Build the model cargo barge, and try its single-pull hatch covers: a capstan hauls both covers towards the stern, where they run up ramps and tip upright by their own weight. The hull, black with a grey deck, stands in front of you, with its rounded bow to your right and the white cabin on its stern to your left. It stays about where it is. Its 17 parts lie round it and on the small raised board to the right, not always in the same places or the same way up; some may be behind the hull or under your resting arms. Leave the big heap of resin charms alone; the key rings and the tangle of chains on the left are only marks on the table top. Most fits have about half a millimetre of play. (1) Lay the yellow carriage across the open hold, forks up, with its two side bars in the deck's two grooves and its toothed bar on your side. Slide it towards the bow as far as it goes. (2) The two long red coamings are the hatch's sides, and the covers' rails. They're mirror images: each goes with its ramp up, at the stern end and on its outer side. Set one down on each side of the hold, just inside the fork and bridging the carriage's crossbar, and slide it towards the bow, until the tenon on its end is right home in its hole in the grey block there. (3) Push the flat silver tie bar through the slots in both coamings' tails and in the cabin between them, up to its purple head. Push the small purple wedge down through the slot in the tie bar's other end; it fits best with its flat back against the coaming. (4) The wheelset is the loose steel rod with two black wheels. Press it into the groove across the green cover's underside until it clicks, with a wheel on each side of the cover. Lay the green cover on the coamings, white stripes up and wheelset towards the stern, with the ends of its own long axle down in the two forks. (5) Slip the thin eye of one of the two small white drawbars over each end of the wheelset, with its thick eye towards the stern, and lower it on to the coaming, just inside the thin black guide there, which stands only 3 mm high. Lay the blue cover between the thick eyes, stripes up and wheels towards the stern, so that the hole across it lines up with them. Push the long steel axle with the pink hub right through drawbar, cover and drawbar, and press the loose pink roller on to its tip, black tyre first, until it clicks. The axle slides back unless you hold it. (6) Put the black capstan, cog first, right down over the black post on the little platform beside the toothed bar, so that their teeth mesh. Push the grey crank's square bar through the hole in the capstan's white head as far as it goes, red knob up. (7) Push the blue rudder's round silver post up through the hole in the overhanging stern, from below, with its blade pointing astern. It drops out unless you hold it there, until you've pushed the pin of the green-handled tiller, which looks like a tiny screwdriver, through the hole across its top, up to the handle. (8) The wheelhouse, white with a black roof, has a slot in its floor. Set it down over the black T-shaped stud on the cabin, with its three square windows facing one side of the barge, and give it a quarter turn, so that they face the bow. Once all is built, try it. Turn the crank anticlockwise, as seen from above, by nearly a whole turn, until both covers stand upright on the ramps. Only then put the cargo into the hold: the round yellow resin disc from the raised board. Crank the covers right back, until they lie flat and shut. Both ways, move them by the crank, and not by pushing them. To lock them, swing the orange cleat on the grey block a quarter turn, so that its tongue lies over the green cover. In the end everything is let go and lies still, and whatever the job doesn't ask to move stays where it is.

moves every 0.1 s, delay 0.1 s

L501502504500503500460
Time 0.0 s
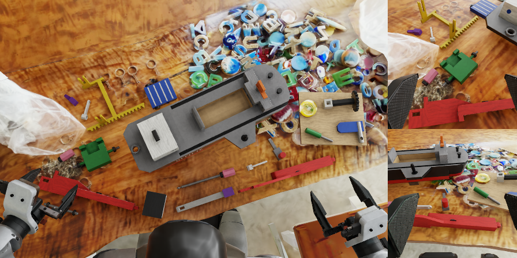C576 R572675265465523591593503536083e571694204 L433677267533557575592499461083e424676204

L502504509501505500460
L504509519501511500468
L506512526502515500487
L507516532502519499500
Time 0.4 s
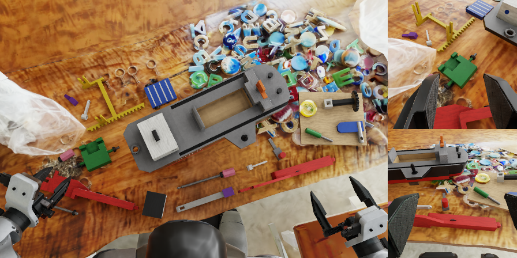C576 R572675265465523591593503536083e571694204 L435680272541556572587498451038e424676207

L508517533502520499500
L508518535502521500500
L508518534502521500500
L507518534502521500500
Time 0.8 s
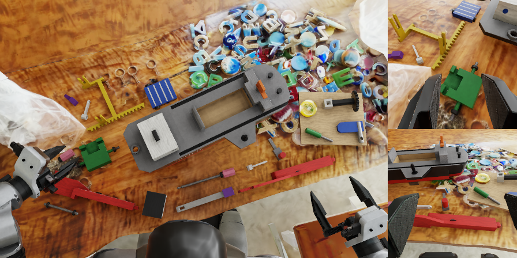C576 R572675265465523591593503536083e571694204 L437685284559553561573498432037e421674216

L507519533502521499500
L506519530501519499500
L505519524500516499500e504493540
L503519517499512500500e506502534
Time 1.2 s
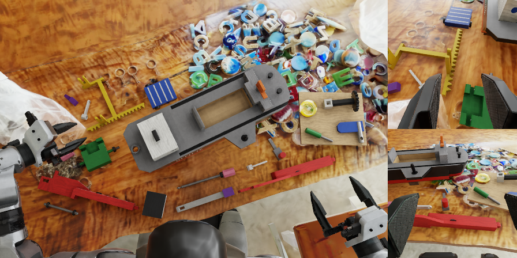C576 R572675265465523591593503536083e571694204 L440690297572550548555501416037e421672230

L502519511498509500500
L503515509499507501500
L503510508499506501500
L503506507500505501500
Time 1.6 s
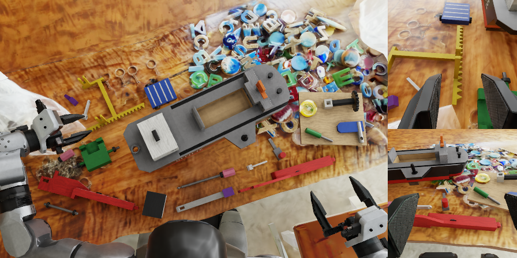C576 R572675265465523591593503536083e571694204 L441696301577550540547498412037e423674239

L503502506501504501500
L502499504502502501500
L503497503503502501500
L504497504503502500500
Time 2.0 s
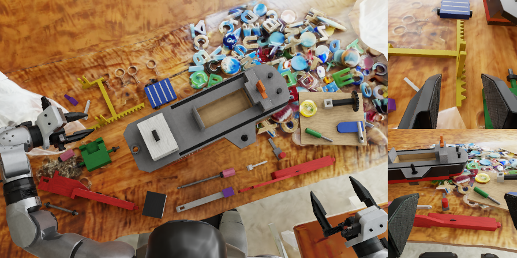C576 R572675265465523591593503536083e571694204 L441699302577552537545497411037e424676242

L505498504503502500500e500495502
L505497504e500493502
L505494503
L504493504503501499500
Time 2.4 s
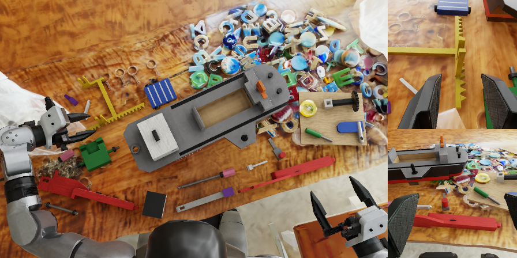C576 R572675265465523591593503536083e571694204 L442701302578552535543497410037e425675242

L503491504503500499500
L502490504504500499500
L502490503503501499500
L503490502503501499500
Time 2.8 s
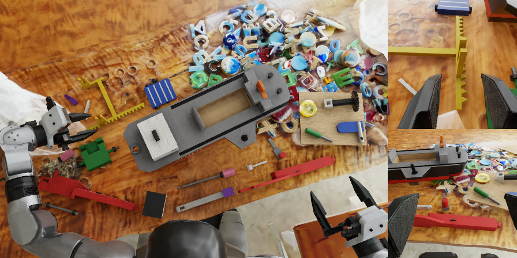C576 R572675265465523591593503536083e571694204 L442701302577552536544497410037e425675242

L502490503503501500500
L502491503503501500500
L502491503503501500500
L502491503503501500500
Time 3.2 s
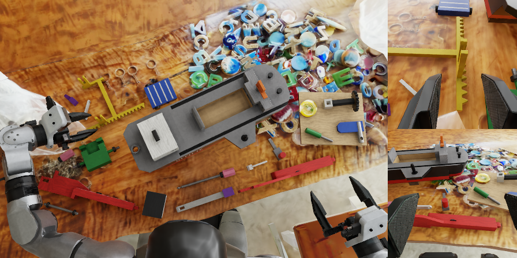C576 R572675265465523591593503536083e571694204 L442701303577552536544497410037e425675243

L502491503503501500500
L502491503503501499500
L502491502503501499500
L502491502504501499500
L503491503504501500500
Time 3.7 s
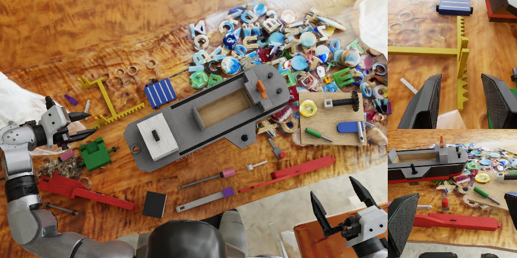C576 R572675265465523591593503536083e571694204 L442701303577552536544497410037e425675243

L503490503504501500500
L503489503504501499500
L502492502503501499500
L501494502502500500500
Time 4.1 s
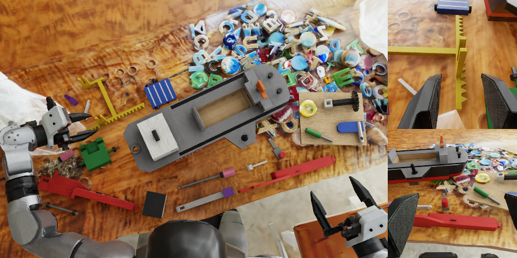C576 R572675265465523591593503536083e571694204 L442701302577552536544497410037e425675242

L501495502
L502494502
L502493502
L502492502
L502492502
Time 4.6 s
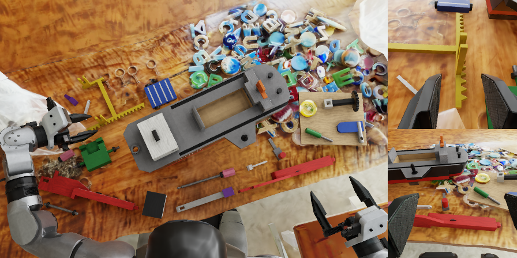C576 R572675265465523591593503536083e571694204 L442702302577553536544496410037e425676242

L502491502
L502491502
L502491503503501499500
L502491503503501499500
L502491503
L503491503503501500500
L503491503503501500500
L503491503503501500500
L503491502503501500500
L503491502503501500500
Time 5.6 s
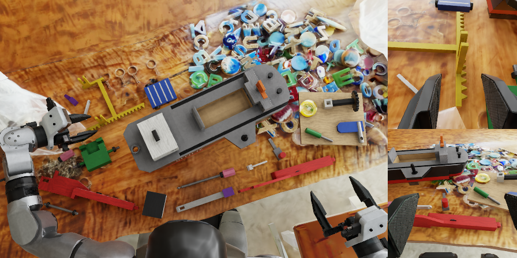C576 R572675265465523591593503536083e571694204 L442702302577553536545496411037e425676242

L502491502503502500500
L502490503503501499500
L502490503503501499500
L503491503503501500500
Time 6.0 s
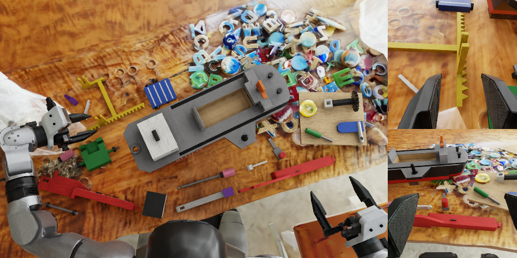C576 R572675265465523591593503536083e571694204 L442702302577553536545496411037e425676242

L503492503503501500500
L505491504504501499500
L507491505504502499500
L512492507505502499500
L516493510507502499500
L516496509506502499500
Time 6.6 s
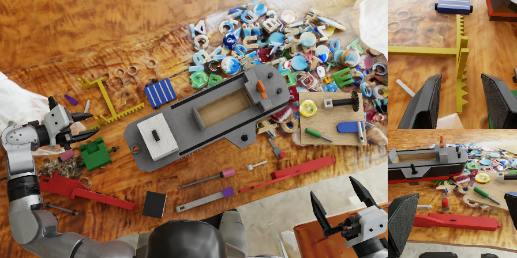C576 R572675265465523591593503536083e571694204 L444702304577552537544498410037e425676243

L514498508505502499500
L511499506504502500500
L509497505504502500500
L508495504504502500500
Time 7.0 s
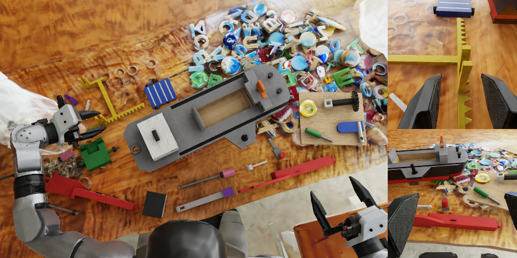C576 R572675265465523591593503536083e571694204 L447705305578551537543499410037e426678243

L507496504503502500500
L507497504503502500500
L507497505503501499500
L505495506504500499500
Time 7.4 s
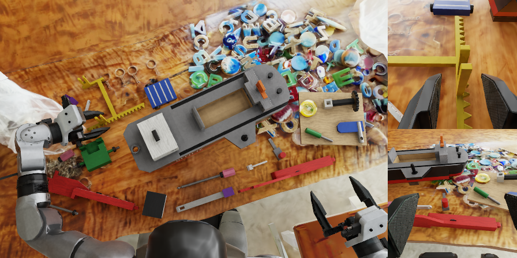C576 R572675265465523591593503536083e571694204 L449706305578551536543499410037e426679244

L505494505503501499500
L504494504503501500500
L503493503503501500500e499494502
L503491503503501500500
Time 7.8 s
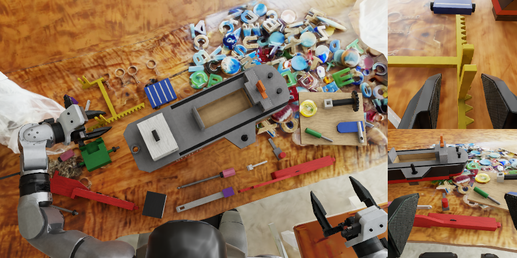C576 R572675265465523591593503536083e571694204 L449708306578551536543499410037e426679244

L504490503503501499500
L503489504504501499500
L503488504504501499500
L503488504504501499500
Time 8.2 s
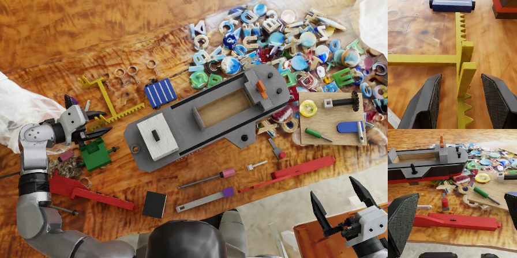C576 R572675265465523591593503536083e571694204 L450708305578551536543499410037e426678244

L503489504504501499500
L502489504504501499500
L502489504504501499500
L502489504503501499500
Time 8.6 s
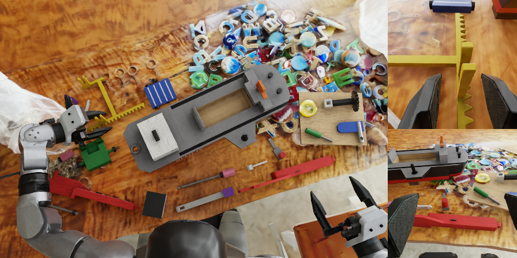C576 R572675265465523591593503536083e571694204 L449708306578551537543499410037e426678244

L503489504503501499500
L503489504503501499500
L503490503503501499500
L503489504504500499500
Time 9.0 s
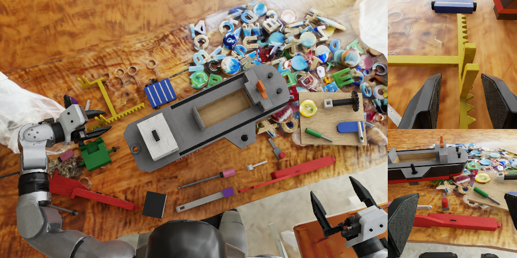C576 R572675265465523591593503536083e571694204 L449708306578551537543499410037e426678244

L504489504504500498500
L504488504504501498500
L503488504504501499500
L503489504503501499464
L503489504504501499464
